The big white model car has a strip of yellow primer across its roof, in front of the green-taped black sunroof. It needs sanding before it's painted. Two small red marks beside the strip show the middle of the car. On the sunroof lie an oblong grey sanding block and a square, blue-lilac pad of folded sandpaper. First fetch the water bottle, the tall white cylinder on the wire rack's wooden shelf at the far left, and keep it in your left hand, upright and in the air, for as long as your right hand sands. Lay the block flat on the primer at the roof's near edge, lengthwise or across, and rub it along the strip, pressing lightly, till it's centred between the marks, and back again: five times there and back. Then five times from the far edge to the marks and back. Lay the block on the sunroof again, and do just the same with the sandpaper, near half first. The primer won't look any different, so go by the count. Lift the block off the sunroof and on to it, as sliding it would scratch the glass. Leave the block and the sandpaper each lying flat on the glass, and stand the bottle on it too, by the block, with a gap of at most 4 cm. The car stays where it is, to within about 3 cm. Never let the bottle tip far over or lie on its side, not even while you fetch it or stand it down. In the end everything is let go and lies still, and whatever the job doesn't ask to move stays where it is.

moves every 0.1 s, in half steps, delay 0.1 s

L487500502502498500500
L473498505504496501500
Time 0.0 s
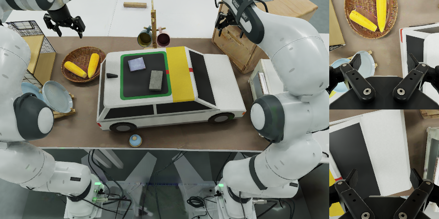C562 R566657426499600500599501489087e580615311 L391657430493600507600507495088e394614307

L445498510510490502500
L422496515516486501500
L427496510516488501500
L421494507516486503500
L420492505518486503500
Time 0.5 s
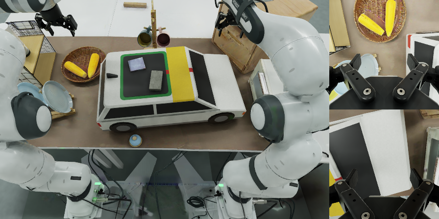C562 R566657426499600500599501489087e580615311 L379657433492599513600507503088e392614306

L411492505520486504500
L428494502516488503500
L424494502516488503500
L422492503518488503500
L413492508520486504500
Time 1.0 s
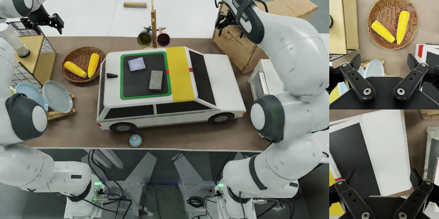C562 R566657426499600500599501489087e580615311 L364656436490597522599507513088e391613304

L430494503516488503500
L428494502516488503500
L424492506518486503500
L415492508520484504500
L430494503516486503500
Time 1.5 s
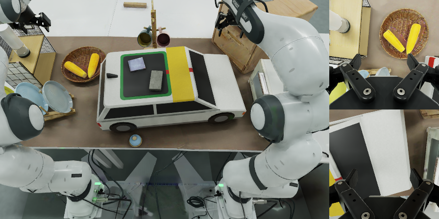C562 R566657426499600500599501489087e580615311 L348655438486594530597507522088e389613303

L430494503516486503500
L427492506518486501500
L417490510520484502500
L433494507516486501500
L433494511516484499500
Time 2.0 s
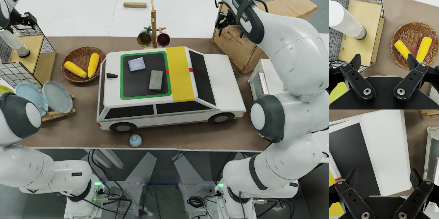C562 R566657426499600500599501489087e580615311 L332654439480590538594507532088e387613302

L429494517519484498500
L417494520521482498500
L431498517517484497500
L431504521516486499500
L436504526515486499500
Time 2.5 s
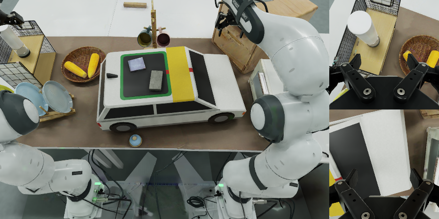C562 R566657426499600500599501489087e580615311 L318654441476586544591504541088e385614304

L438506527515488499500
L446504524513488498500
L457506524513490498500
L464504526511492498500
L471504525508494500500
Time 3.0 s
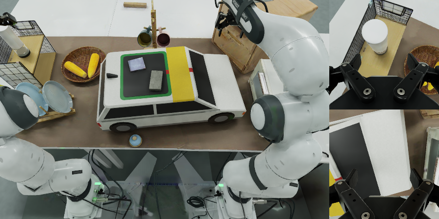C562 R566657426499600500599501489087e580615311 L309656443474584547589502546088e384615307

L475504524506496499500
L477502522506496499500
L480498521506496499500
L482500521506498499500
L486502522
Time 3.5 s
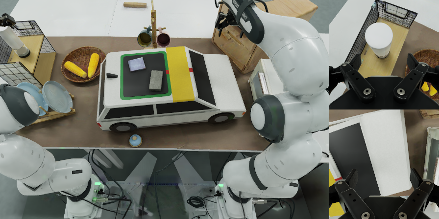C562 R566657426499600500599501489087e580615311 L306658445473583548588501547088e383615309

L486504522
L488500518
L491496517
L491492515
L491490513
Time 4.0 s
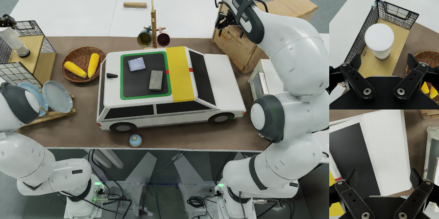C562 R566657426499600500599501489087e580615311 L306660446473583549588501548088e382616311

L491490513
L492490511
L494492509
L495496507
L497498506
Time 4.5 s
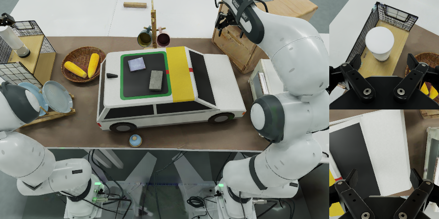C562 R566657426499600500599501489087e580615311 L305659447473582550588500548088e382616311

hold
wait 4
L498504500
L496510501
L488522508
L481534515500498500500
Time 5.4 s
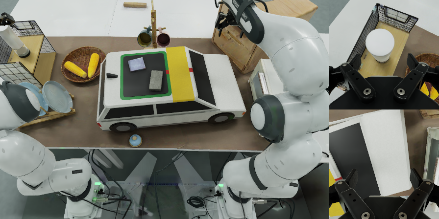C562 R566657426499600500599501489087e580615311 L304660448473582550588500548088e382617313

L477542522
L479544524
L483540525
L488526518
L491518517
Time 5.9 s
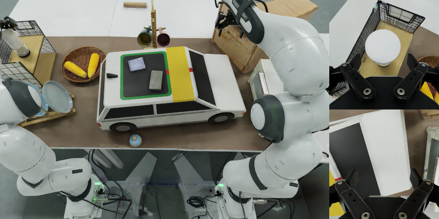C562 R566657426499600500599501489087e580615311 L300667452473582550588500548088e380618317

L493514513
L493512513
L493514513
L494512511
L496514511
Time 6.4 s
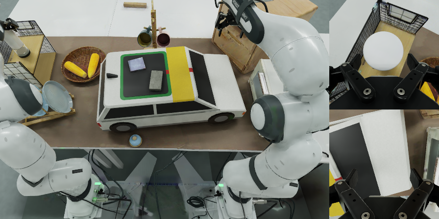C562 R566657426499600500599501489087e580615311 L299670454473582550588500548088e380620320

L496514511
L498510510
L499506506
L501502504500500500460
L502498502500500500460
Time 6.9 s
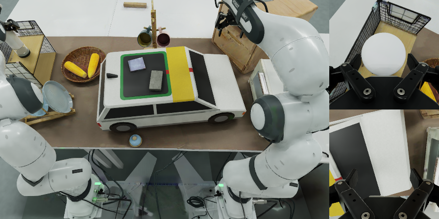C562 R566657426499600500599501489087e580615311 L298672455472582550587500548079e379620321

L502498502500500500460
L502500502500500500460
L502500502500500500460
L502500502500500500460
L502500502500500500460
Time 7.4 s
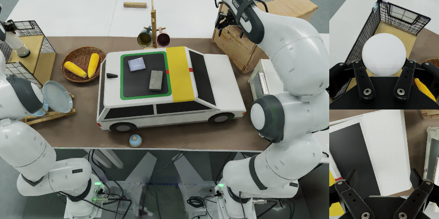C562 R566657426499600500599501489087e580615311 L298672455472582550587500548062e379621321

hold
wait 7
L500490498
L500478498
L500450498
L498422498
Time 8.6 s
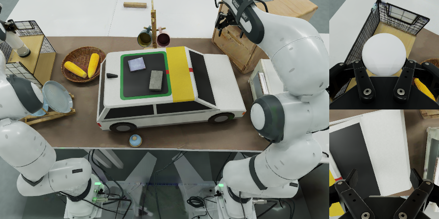C562 R566657426499600500599501489087e580615311 L299671456472582550588500548062e379621321

R493502497 L499398496
R483504493 L499388494
R480504490 L498396491
R455510479 L509400485
R433514467 L522404482498500500490
